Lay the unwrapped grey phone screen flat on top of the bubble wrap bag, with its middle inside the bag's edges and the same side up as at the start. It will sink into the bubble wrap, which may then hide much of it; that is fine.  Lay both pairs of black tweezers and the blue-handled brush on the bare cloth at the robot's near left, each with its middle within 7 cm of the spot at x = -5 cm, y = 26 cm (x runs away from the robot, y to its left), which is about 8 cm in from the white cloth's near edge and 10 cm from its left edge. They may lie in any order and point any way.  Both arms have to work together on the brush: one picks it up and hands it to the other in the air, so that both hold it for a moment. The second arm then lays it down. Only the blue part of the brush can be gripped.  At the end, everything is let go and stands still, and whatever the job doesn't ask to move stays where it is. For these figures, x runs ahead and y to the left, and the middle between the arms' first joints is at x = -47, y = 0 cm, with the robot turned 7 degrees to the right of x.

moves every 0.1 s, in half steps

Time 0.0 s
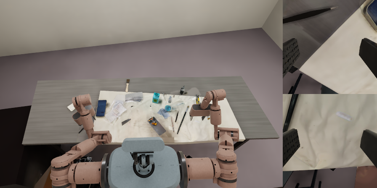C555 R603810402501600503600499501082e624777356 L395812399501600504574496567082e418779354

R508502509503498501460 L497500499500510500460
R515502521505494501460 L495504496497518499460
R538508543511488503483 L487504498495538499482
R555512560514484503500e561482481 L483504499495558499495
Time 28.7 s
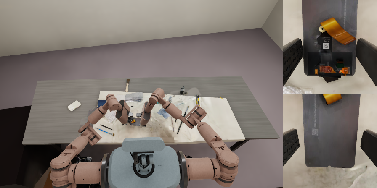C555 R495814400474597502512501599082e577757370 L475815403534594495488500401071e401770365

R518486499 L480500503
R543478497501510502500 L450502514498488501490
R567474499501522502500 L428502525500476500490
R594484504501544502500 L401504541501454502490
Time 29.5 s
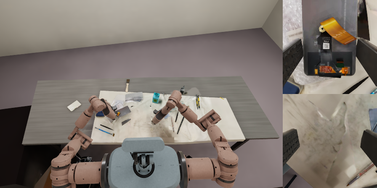C555 R528809402482597518575502566082e599766368 L442818420529594517552499414071e384777357

R622516519488590488500 L426540540501448502490e495536465
R615514528497592490500 L457540522500470500490e504530472
R611516533508592493500 L479534508500486500490
R609520537515584498500 L494520501
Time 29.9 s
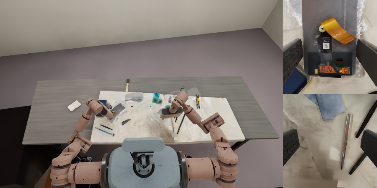C555 R552812408501597524600498503082e605770365 L433824424525594523568500426071e383782352

R604524540520576502500 L497510499
R583528532518554503500
R562530521514534503500
R535526511507518503500
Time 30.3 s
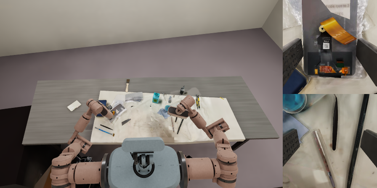C555 R567818414509594533595502468082e612776359 L433825424525594523568500427071e383782352

R516522504e528500492
R505514501501500502500e523492500
R503506501
hold
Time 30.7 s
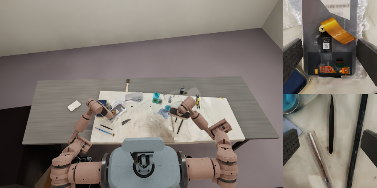C555 R568820414509594533594503467082e616776358 L433825424525594523568500427071e383782352

hold
hold
hold
R501502497500500500460 L500500500500500500514
R500504496500500500460 L500500500500500500511
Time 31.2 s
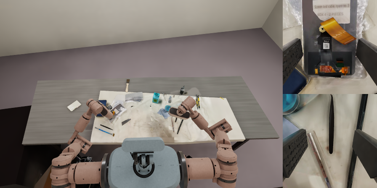C555 R568820414509594534594503467053e616776358 L433825424525594523568500427078e383782352

R499510494499502498463 L500494500500500500508
R497512490499502498476 L500486500
R495516489499502498489e505496501 L500474500
R497522488e510494501 L501464502
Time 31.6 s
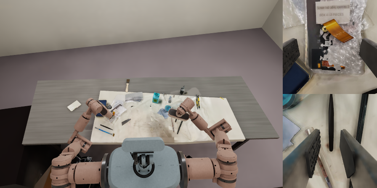C555 R568823411510594533594502466024e616777358 L432822424524594523568500427083e383781353

R499526491 L501468502
R500526496 L501476502
R501526497 L500488500
R501526497501500502500
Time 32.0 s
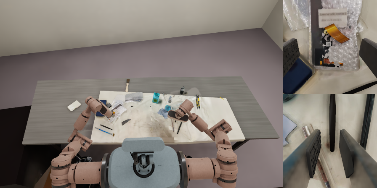C555 R567827411509594534594503466023e617778356 L432818424524594523568501427083e384779355

R500518500
R502514499e515492502
R500508500e514486508
R503504501
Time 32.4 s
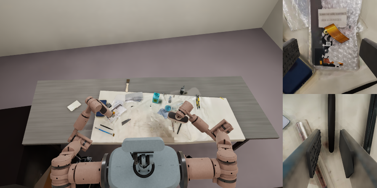C555 R567831411509594534594503466023e619778356 L432818424524594523568501427083e384779355

hold
Le508504498
Le508506498
hold
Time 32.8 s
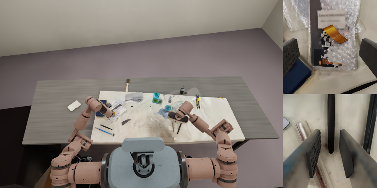C555 R567831411509594534594503465023e619777356 L433818424525594523568500427083e385780355

hold
hold
R500500500500500500477
R500500500500500500477
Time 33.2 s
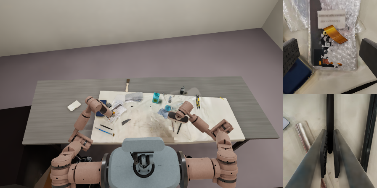C555 R567831411509594534594503465006e619777356 L433818424525594523568500427083e385780355

R500500500500500500494
R500500500500500500494
R500500500500500500494
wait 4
R499492498499500498494 L500502500500500500460
R498482497496498498494 L500502500500500500460
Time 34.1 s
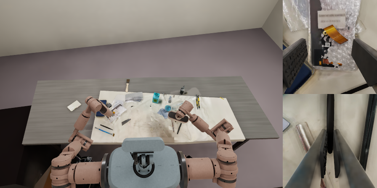C555 R568830411510594534594503465007e619777356 L433818424525594523568500427060e385780355

R492462484486490492494 L500500500500500500480
R488444470476482487494 L500500500500500500493
R473438444462466488494 L510496497502506499500
R464442421452454487494e448438553 L521490492502512496500
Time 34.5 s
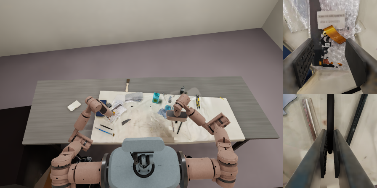C555 R565820401514598514598488485007e612769365 L434817424525594523567501425041e385780355

R450460414454444493494e448452538 L546478479503526493500
R439476415458436500494 L566470469506538491500
R419488444475432513494 L589462458507550489500
R402492473490430525494 L602454452507556484500
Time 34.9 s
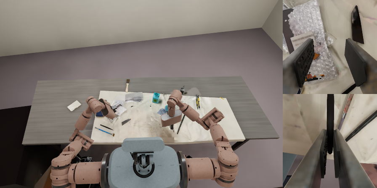C555 R551816387509599495593494535007e603763370 L448811416538591517541500409041e387778356

R388496505509432534494 L608450451506560482500
R377496525522432540494 L606450452503560482500e546478526
R374496532528434539494 L600458456501552486500e553478526
R377498533534438536494 L593464460499544487500
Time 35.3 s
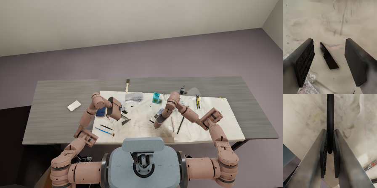C555 R525814393480597509563506577007e601764369 L470802407552585500501500400041e395775361

R376498531528440527494 L568480470499530491500
R378498530520440518494 L546490479499518494500
R389498525511446510494 L523498488501508497500
R403496522502454503494 L511502495
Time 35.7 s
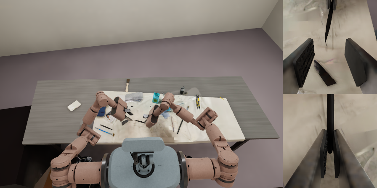C555 R504815398465593510529501596007e595764369 L477801403555583493489499401041e399773363

R432496516500470500494 L502504499
R456494508500482500494
R480498503501490502494
R494498501e492506495
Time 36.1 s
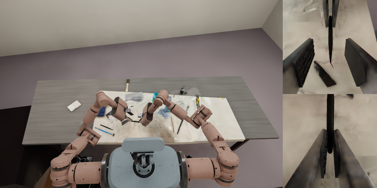C555 R494814400463593504513500599007e586760371 L478801403555583493488500401041e400773363

hold
hold
hold
hold
L504510500
